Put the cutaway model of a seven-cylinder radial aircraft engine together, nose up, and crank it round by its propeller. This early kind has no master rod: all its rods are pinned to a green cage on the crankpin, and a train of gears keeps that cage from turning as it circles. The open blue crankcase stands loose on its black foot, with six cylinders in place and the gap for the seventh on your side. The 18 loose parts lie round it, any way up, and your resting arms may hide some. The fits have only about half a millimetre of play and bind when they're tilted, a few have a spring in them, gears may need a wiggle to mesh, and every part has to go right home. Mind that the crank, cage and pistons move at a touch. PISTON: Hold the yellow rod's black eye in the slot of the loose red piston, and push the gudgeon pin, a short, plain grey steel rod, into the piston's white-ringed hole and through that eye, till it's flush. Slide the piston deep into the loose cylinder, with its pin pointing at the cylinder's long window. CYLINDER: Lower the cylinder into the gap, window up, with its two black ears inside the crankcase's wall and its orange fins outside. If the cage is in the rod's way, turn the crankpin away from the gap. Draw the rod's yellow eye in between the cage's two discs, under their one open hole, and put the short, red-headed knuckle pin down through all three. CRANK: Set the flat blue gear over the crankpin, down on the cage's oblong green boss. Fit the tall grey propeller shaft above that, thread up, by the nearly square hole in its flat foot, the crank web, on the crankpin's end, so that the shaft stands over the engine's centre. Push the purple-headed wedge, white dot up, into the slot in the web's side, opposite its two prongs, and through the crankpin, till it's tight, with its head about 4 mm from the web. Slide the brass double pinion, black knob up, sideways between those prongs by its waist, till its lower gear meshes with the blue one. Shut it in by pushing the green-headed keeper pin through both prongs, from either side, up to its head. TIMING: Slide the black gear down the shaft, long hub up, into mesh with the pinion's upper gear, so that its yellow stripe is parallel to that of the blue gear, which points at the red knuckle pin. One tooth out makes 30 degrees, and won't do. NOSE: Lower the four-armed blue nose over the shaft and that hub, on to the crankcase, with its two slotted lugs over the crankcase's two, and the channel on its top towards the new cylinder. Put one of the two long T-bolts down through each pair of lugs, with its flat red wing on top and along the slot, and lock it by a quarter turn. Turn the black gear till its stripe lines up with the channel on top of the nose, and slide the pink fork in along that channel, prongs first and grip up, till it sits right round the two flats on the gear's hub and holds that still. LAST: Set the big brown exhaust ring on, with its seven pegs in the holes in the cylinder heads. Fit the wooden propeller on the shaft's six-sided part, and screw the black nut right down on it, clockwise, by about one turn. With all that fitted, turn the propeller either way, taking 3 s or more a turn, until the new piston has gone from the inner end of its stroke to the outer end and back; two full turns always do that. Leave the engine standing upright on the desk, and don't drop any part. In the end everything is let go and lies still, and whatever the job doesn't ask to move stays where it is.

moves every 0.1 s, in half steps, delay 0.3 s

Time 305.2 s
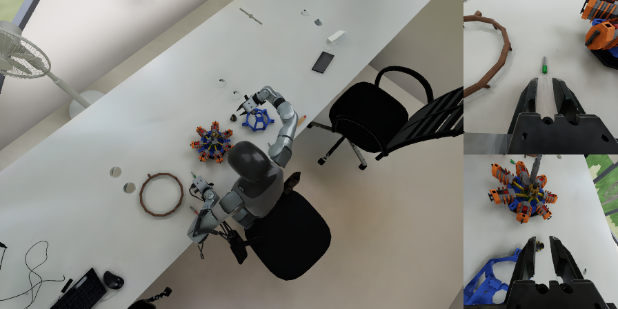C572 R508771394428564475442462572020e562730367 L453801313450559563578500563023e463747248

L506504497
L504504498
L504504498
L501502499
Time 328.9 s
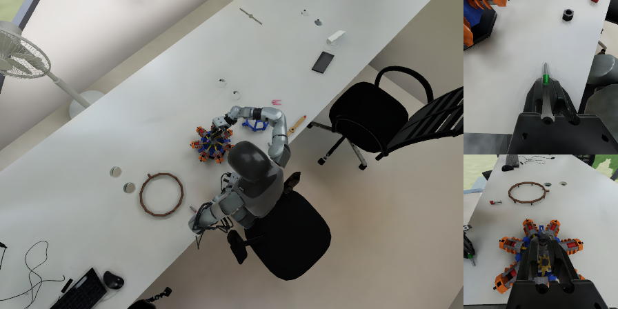C572 R473772362428550452445501583013e548734369 L507805316528569567593498463009e462756257

hold
R500500500500500500514 L500504497499500501514
R500500500500500500506 L500504497499500501507
L500502500500500500505
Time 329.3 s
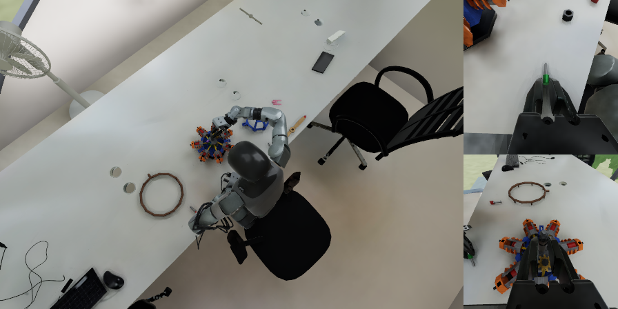C572 R473772362428550452445501583013e548734369 L507805316528570566593498463009e462756257

R504500496
R503500497
hold
hold
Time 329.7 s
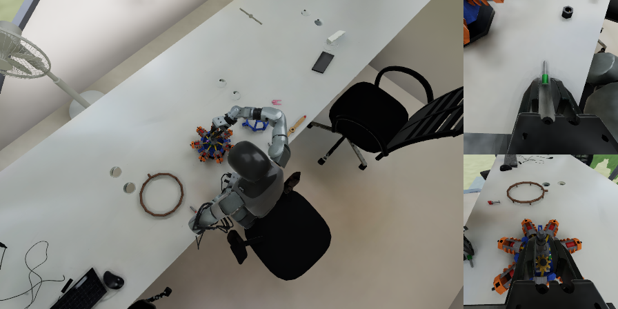C572 R473772362427550453446500584019e548734369 L507806315528570566593498463017e462756257

R500500497500498500505 L499500501500500500506
R500500497500500500505 L499500501500500500506
R499498499
hold
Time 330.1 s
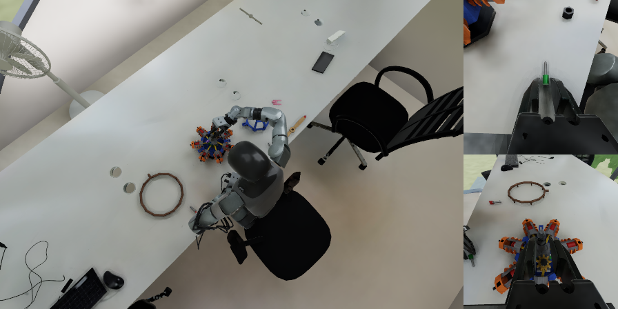C572 R473772362428550452445501583020e548734369 L507806315527570566593498463019e462756257

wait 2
R506494503 L498494496
R509492505 L497490492
R512490508 L497488489
R510488504 L498486490
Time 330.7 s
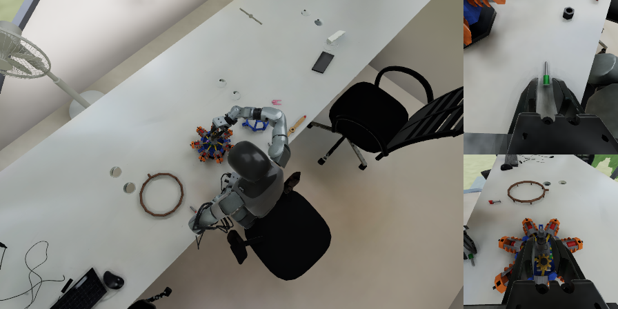C572 R473772363428550453445500584023e549734369 L506806315527570566593499463022e462756257

R510488504 L500488489
R509488503 L501490487
R506490503 L501492490
R506492503 L503492491
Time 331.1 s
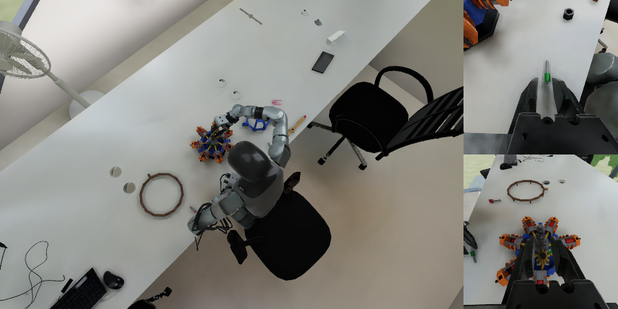C572 R475771364428551453446500584023e550733369 L505804314527570566593499463022e461754256

R506492503 L501492490
R507492504 L501492490
R506492503 L501494490
R506492503 L504492490
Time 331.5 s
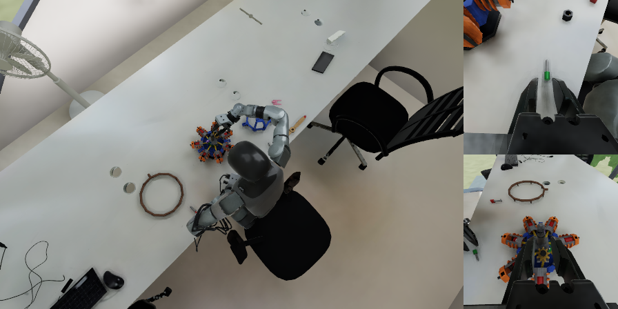C572 R477770365428551453446501584023e551732369 L505803313527570566593499463022e461752255

R506492503 L503494489
R506490503 L501492490
R506492503 L501494490
R506492503 L501492490
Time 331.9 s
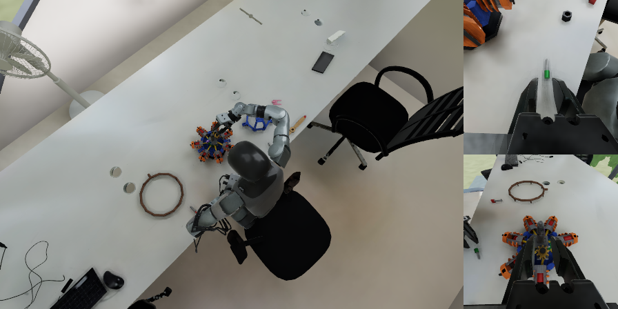C572 R478770366428551453446501584023e552732369 L505802312527570566593499463022e460751254

R504492504 L501494490e493488502
R506492506 L501492490e492488503
R504492504 L503494491
R503494503 L504498490
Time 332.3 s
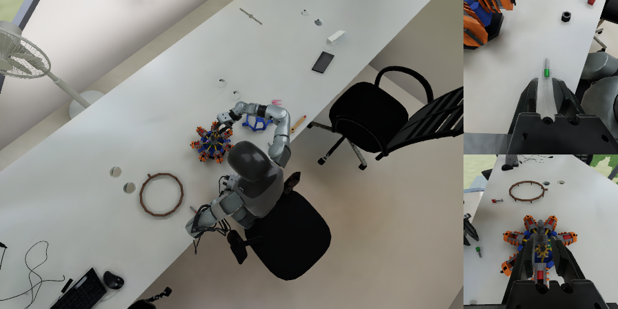C572 R479769366428551453446501584023e553731369 L504801311527570566593499463022e460749253

R501496501 L504498496
L501500496
L501500496
L501500496
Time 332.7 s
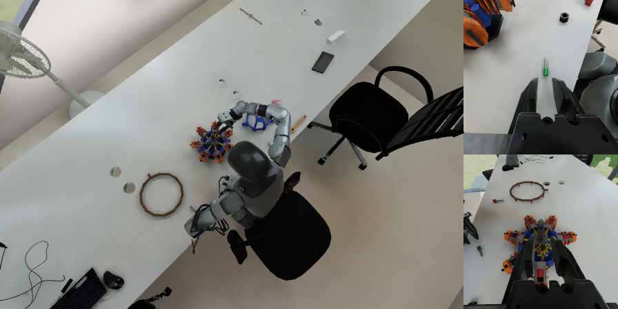C572 R480768367428551453445501584023e553731369 L504800310528570566593499463022e459748254

L503500497
hold
hold
hold
R514502514501504499500 L498502496508500497500
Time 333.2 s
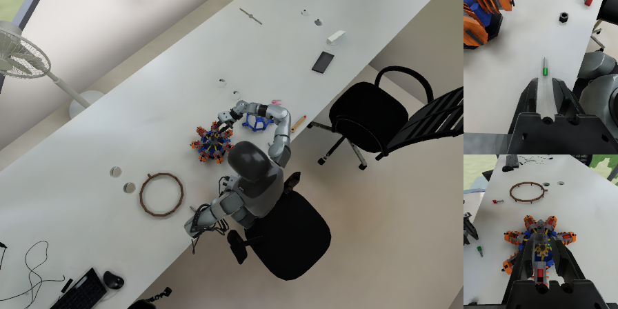C572 R480768367428550453446500584023e554731369 L505800310528570566593498463022e459748253

R530504529501508496500 L498504493515500495500
R543504541504510493500 L496506493521500495500
R543504544504512493500 L497506494524500495500
R552506553505514491500 L497504494517500497500
R558506558504516490500 L497504497510502498500
R564506566504518490500
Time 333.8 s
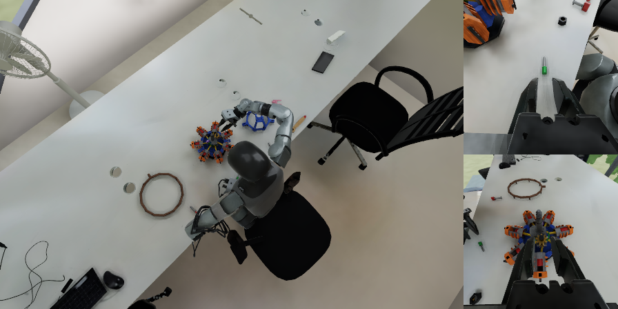C572 R486768372427553457450501586023e558729368 L505801309529562573593498464022e460747251

R567508569505518489500 L499504499
R565508568505518489500
R561508561507516490500
R556508554505516491500
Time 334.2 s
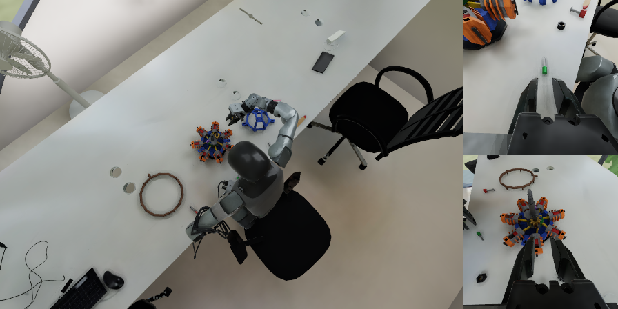C572 R496770382427559465458501591023e562727367 L504801309530559575593499463022e461747250

R554508551505514491500
R536506535503510494500e506510497
R520504519501506496500e504510498
R507504507
